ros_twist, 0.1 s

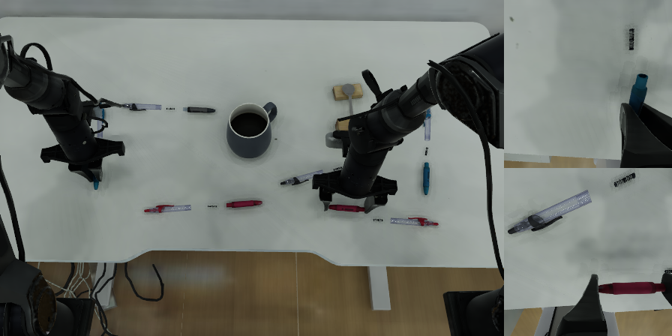R 225 -156 41, -17 2 -99, -9 -100 0, 70. L 292 327 39, -17 -1 -99, 10 -99 -1, 10. Camera -62 24 826, 42 0 -91, -1 -100 0

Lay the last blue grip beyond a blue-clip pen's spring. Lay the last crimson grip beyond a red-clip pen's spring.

right_twist: {linear: {x: -0.006, y: -0.001, z: -0.005}, angular: {x: 0.00, y: 0.00, z: 0.00}}
right_gripper: {position: 0.059}
left_twist: {linear: {x: 0.000, y: 0.000, z: 0.000}, angular: {x: 0.00, y: 0.00, z: 0.00}}
left_gripper: {position: 0.001}
